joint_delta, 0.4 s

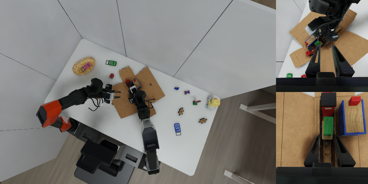R joints 35 126 -77 -5 11 -12, 413 -8 22, 45 56 -69, 78 -62 0, 29. L joints -32 101 -79 17 -23 42, 335 51 186, 38 -72 -58, -92 -24 -30, 23. Camera 224 -130 1103, 19 8 -98, 41 -91 0

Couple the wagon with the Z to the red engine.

R500500501497501500513 L501497500500500500501
